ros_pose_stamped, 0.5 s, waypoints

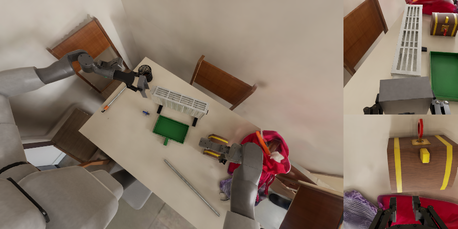R 488 -382 162, 3 -7 -100, 97 24 1, 24. L 537 167 251, 39 -81 -43, -90 -44 0, 63. Camera 353 -161 871, 22 16 -96, 58 -81 0
right_pose: {position: {x: 0.4878, y: -0.3817, z: 0.1622}, orientation: {x: 0.615, y: 0.787, z: -0.017, w: 0.032}}
right_gripper: {position: 0.0239}
left_pose: {position: {x: 0.5370, y: 0.1669, z: 0.2509}, orientation: {x: 0.716, y: -0.448, z: 0.454, w: 0.285}}
left_gripper: {position: 0.0631}

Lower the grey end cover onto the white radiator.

right_pose: {position: {x: 0.4878, y: -0.3814, z: 0.1622}, orientation: {x: 0.615, y: 0.788, z: -0.016, w: 0.034}}
right_gripper: {position: 0.0235}
left_pose: {position: {x: 0.5378, y: 0.1604, z: 0.2553}, orientation: {x: 0.716, y: -0.446, z: 0.456, w: 0.285}}
left_gripper: {position: 0.0216}
